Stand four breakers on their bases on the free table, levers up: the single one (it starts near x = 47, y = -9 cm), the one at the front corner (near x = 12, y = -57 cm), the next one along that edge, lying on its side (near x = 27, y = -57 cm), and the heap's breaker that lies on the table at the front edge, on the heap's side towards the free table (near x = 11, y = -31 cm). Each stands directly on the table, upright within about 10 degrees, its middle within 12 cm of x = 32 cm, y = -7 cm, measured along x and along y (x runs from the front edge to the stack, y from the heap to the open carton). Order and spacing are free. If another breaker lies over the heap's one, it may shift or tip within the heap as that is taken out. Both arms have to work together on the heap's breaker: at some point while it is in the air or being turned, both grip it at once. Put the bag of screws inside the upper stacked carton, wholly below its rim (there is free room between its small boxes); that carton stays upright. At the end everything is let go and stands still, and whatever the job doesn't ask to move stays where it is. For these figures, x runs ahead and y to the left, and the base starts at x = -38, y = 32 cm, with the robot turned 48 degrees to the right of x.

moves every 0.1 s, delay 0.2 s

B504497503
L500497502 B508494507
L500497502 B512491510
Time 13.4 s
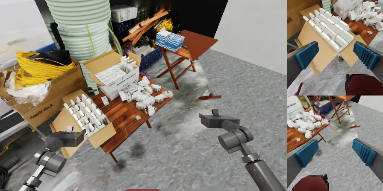C547 R594664368501567574600500499074e601625250 L404682351497569572600504500074e403627231 E500547

B515490512
B515490513
B515490513
B515490513
B515489513
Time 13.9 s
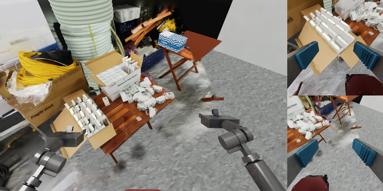C547 R594664368501567574600500499074e601625249 L404682351497569572600504500074e402627231 E500547

B515489513
B515489513
B515489513
B515490513
B515490513
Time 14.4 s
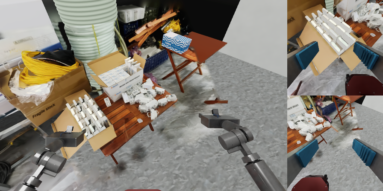C547 R594664368501567574600500499074e601625249 L404682351497569572600504500074e402627231 E500547

B515490513
B515489513
B515489513
B515489513
B515489513
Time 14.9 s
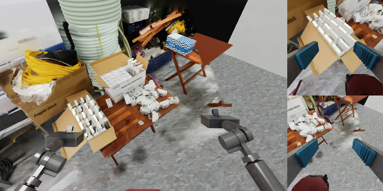C547 R594664368501567574600500499074e601625249 L404682351497569572600504500074e402627231 E500547

B515490513
B515490513
B515490513
B515489513
B515489513
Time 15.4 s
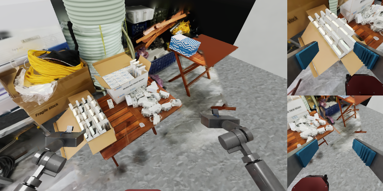C547 R594664368501567574600500499074e601625249 L404682351497569572600504500074e402627231 E500547

B515489513
B515490513
B515490513
B515490513
B515489513
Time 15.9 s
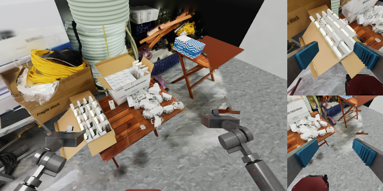C547 R594664368501567574600500499074e601625249 L404682351497569572600504500074e402627231 E500547

B515489513
B515489513
B514489513
B514490513
B514490513
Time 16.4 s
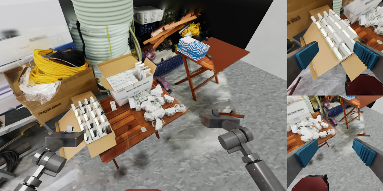C547 R594664368501567574600500499074e601625249 L404682351497569572600504500074e402627231 E500547

B515490513
B515489513
B515489513
B515489513
B515489512
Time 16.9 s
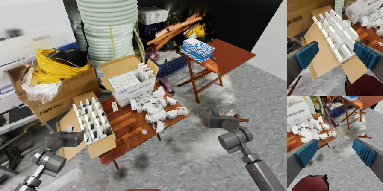C547 R594664368501567574600500499074e601625249 L404682351497569572600504500074e402627231 E500547

B515489513
B515490513
B515490513
B515490513
B515489513
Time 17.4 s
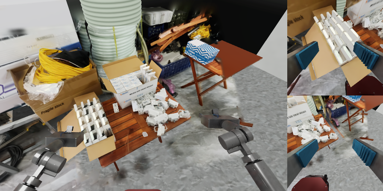C547 R594664368501567574600500499074e601625249 L404682351497569572600504500074e402627231 E500547

B515489513
B514489513
B514489513
B514490513
B515490513
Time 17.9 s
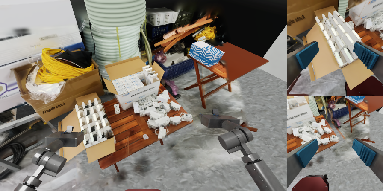C547 R594664368501567574600500499074e601625249 L404682351497569572600504500074e402627231 E500547

B515490513
B515489513
B515489513
B515489513
B515489513
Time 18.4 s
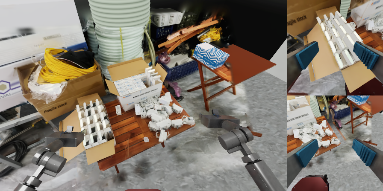C547 R594664368501567574600500499074e601625249 L404682351497569572600504500074e402627231 E500547

B515489513
B514489513
B514490513
B514490513
B515490513
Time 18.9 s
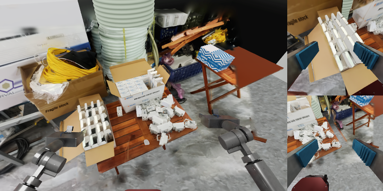C547 R594664368501567574600500499074e601625249 L404682351497569572600504500074e402627231 E500547

B515489512
B515489512
B515489513
B515489513
B515489513
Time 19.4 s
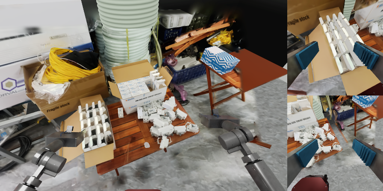C547 R594664368501567574600500499074e601625249 L404682351497569572600504500074e402627231 E500547

B514489513
B514490513
B514490513
B515490513
B515489513
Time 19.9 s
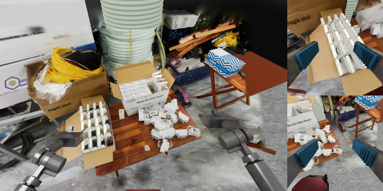C547 R594664368501567574600500499074e601625249 L404682351497569572600504500074e402627231 E500547

B515489513
B515489513
B514489513
B514489513
B514489513
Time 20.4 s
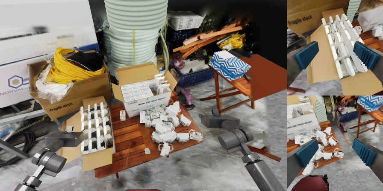C547 R594664368501567574600500499074e601625249 L404682351497569572600504500074e402627231 E500547

B515490513
B515490513
B515490513
B515489513
B514489513
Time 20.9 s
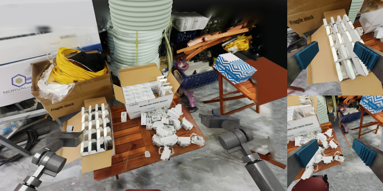C547 R594664368501567574600500499074e601625249 L404682351497569572600504500074e402627231 E500547

B514489513
B514489513
B514489513
B515489513
B515490513
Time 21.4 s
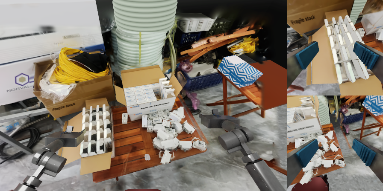C547 R594664368501567574600500499074e601625249 L404682351497569572600504500074e402627231 E500547

B515490513
B515490513
B514489512
B514489513
B514489513
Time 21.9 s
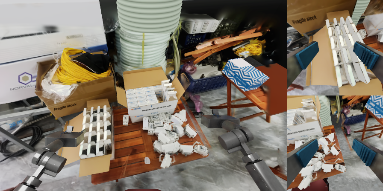C547 R594664368501567574600500499074e601625249 L404682351497569572600504500074e402627231 E500547

B515489513
B515490513
B515490513
B514490513
B514490513
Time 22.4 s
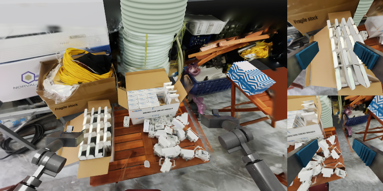C547 R594664368501567574600500499074e601625249 L404682351497569572600504500074e402627231 E500547

B515490513
B515490513
B515489513
B515490513
B515490513
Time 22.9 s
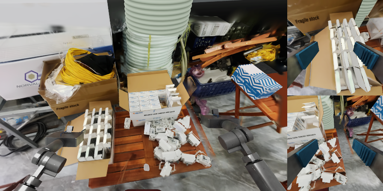C547 R594664368501567574600500499074e601625249 L404682351497569572600504500074e402627231 E500547

B515490513
B515490512
B515490512
B515491513
B515491513
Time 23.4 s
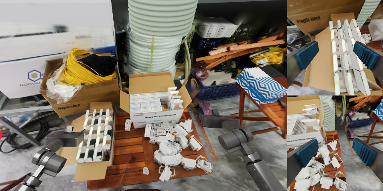C547 R594664368501567574600500499074e601625249 L404682351497569572600504500074e402627231 E500547

B515491513
B516491513
B516490513
B516490513
B515490513
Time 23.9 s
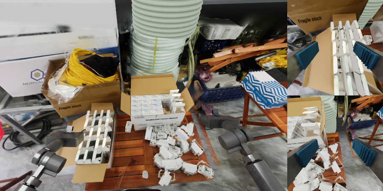C547 R594664368501567574600500499074e601625249 L404682351497569572600504500074e402627231 E500547

B515491513
B515491513
B515491513
B511493509
B507496505
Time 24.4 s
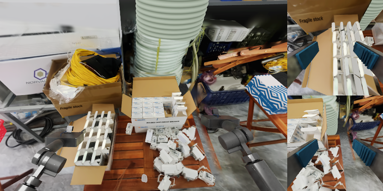C547 R594664368501567574600500499074e601625248 L404682351497569572600504500074e402627231 E500547

hold
hold
hold
E500577
E500577
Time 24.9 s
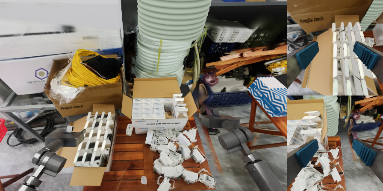C547 R594664368501567574600500499074e601625249 L404682351497569572600504500074e402627231 E500548

E500529
hold
hold
hold
R494501492497502501500 L510495496498501497492
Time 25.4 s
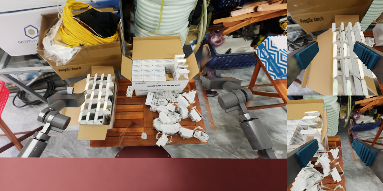C562 R594659368500567574600500499074e601620249 L404677351497569572600504501074e402622231 E500562

R487502484495504502500 L519489491495501495492
R477503473492507503500 L532482485491502491500
R470505463488509504500e486501497 L544476481489504488500
R465506458487510505500e483500498 L548473479488504487500
R465505456486511505500 L550471478487504486500
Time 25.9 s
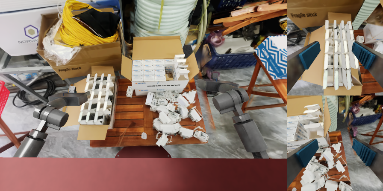C562 R587660359504574567599503490074e594620247 L415671346506576565600493498068e402622233 E500562

R462505456486511505500 L551470478487504486500
R463505456487511505500 L550471478487504486500
R463505456486511505500e479497501 L550471479488504486500
R463505456486511505500e484496503 L550470479488504486500
R464505456487510505500 L551469478487504486500
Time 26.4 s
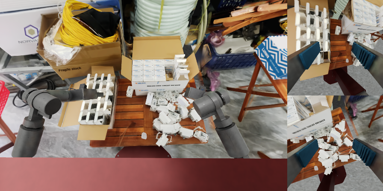C562 R567664335508590543594507467074e579620246 L442655334532584544594466497068e408622245 E500562

R463505455486511506500 L551469478487504486500
R462505456486511505500e480494499 L550469479488504486500
R463504456486510505500e485495499 L550469479488504486500e512492519
R469504461488509505500 L546472480489504487500e504493517
R471504466490508504500 L540476482490504489500
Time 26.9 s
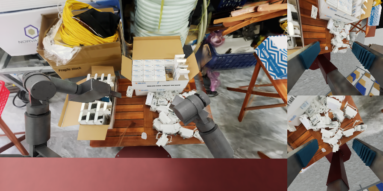C562 R547667310505599516584505446074e569617245 L470639322557579520581441502068e421618257 E500562

R479503475492505503500e501499504 L528483487493502492500
R488501484495503502500e504500505 L519488492496502495500e493498507
R495501493498502500500 L509495496497501498500e487499507
hold
hold
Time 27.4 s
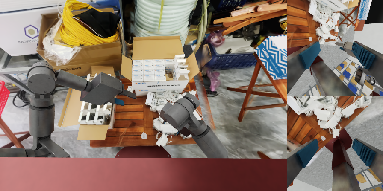C562 R536668296500600501577500436074e566616245 L487629315570571506571430508068e423616262 E500562

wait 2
R500507500e500507501 L500507500e500507499
R500513500e500514501 L500513500e500514499
R500517500e500517500 L500517500e500518499
R500518500e500518500 L500518500e499518499
R500518500e500518500 L500518500e499518499
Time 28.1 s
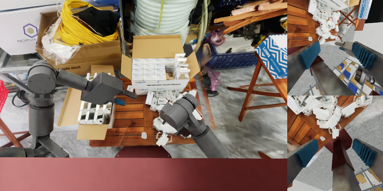C562 R536668296500600500577500436074e566616245 L487629315570571506571430508068e422616263 E500562

R500517500e499518500 L500517500e500518499
R500517500e499518500 L500517500e500518499
R499518500e500518500 L500518500e500518499
R500518500e500518500 L500518500e500518499
R500517500e500517500 L500517500e500518499
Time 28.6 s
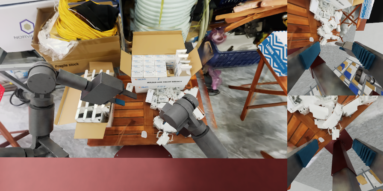C562 R536668296501600500577500436074e566616245 L487629315570571506571430508068e422616263 E500562

R500517500e500517500 L500517500e500518499
R500518500e500518500 L500518500e499518499
R500518500e500518500 L500518500e499518499
R500518500e500518500 L500517500e500518499
R500518500e500518500 L500517500e500518499
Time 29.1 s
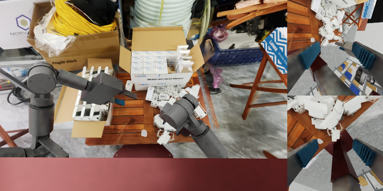C562 R536668296501600500577500436074e566616245 L487629315570571506571430508068e422616263 E500562

R500517500e500518500 L500518500e500518499
R500517500e500518500 L500518500e500518499
R500518500e500518500 L500517500e500518499
R500518500e500517500 L500517500e499518499
R500517500e500517500 L500518500e499518499
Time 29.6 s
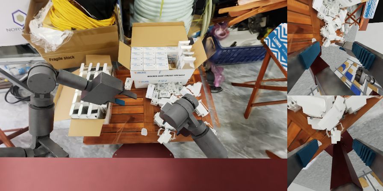C562 R536668296501600500577500436074e566616245 L487629315570571506571430508068e422616263 E500562

R500517500e500518500 L500518500e500518499
R500518500e500518500 L500517500e500518499
R500518500e500518500 L500517500e500518499
R500517500e500518500 L500518500e500518499
R500517500e499518500 L500518500e500518499
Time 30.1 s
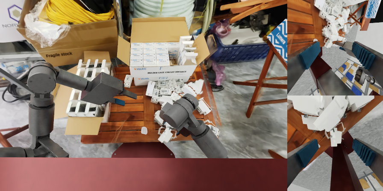C562 R536668296501600500577500436074e566616245 L487629315570571506571430508068e422615263 E500562

R500512500e500512500 L500512500e499512499
R500506499e500506500 L500505500e499506499
R499503500e499503500 L500503500e500504499
R500503500e499504501 L500503500e500505500
R500502500e499505501 L500503500e500505500
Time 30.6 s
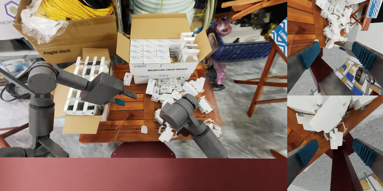C562 R536669296500600501577500436074e566616245 L487629315570571506571430508068e422616263 E500562

R500503500e498506501 L500503500e500506501
R500504500e500505500 L500503500e500505500
R500502500e500504501 L500502500e500504500
R500503500e499504500 L500503500e500505500
R500503500e499505500 L500503500e501505500
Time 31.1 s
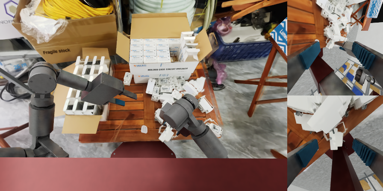C562 R536669296501600501577500436074e566616245 L487629315570571506571430508068e422616263 E500562

R500503500e499506501 L500503500e501506501
R500504500e499505500 L500504500e500505500
R500503500e499504500 L500503500e500504500
R500503500e499505501 L500503500e500505501
R500502500e499506501 L500502500e500506501
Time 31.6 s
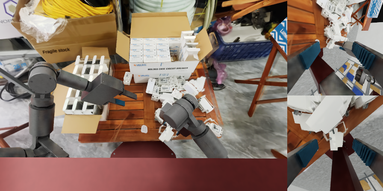C562 R536669296500600501577500436074e566616245 L487629315570571506571430508068e422616263 E500562

R500503500e500504500 L500503500e500504500
R500503500e500503500 L500503500e500504499
R500503499e499504500 L500503500e500504500
R500502499e499504500 L500503500e500505500
Re499504501 Le500504501
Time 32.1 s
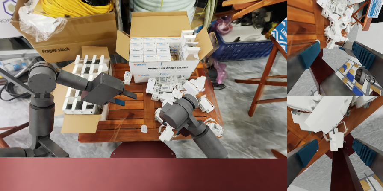C562 R535669296500600501577500436074e566616245 L487629315570571506571430508068e422616263 E500562

Re499504502 Le500504501
Re498504501 Le501504502
Re498504501 Le501504502
Re499504502 Le500504502
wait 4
R501510498499499501500
R502519497499498501500
R501529497
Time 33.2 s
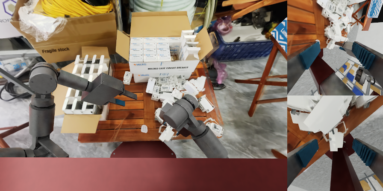C562 R536670296500600500577500436074e567616245 L487630315570571506571430508068e422616262 E500562

R501536498e523506503
R501532499e524505507
R503526500
R501520500
R500517500
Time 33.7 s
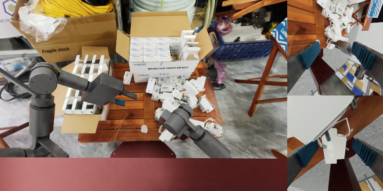C562 R536685295500600500578500437074e575619245 L487630315570571506571430508068e422616262 E500562

R500509500500499500460e509501506
R500502500500499500460e508501506
R501501501500500500460
R500500500500500500460
R500500500500500500460
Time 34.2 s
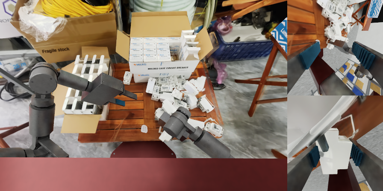C562 R536691295499600499578500438049e577619246 L487630315570571506571430508068e422616262 E500562

R500501500500500500460
hold
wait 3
R497495493
R495490486
R494484486
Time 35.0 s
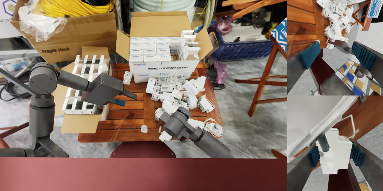C562 R536690294500600500578500438049e577619246 L487630315570571506571430508068e422616262 E500562

R493478489e502500503
R490464497498505500490e496496517
R489453505496509501490
R484464508493518503490
R482478508489527504490
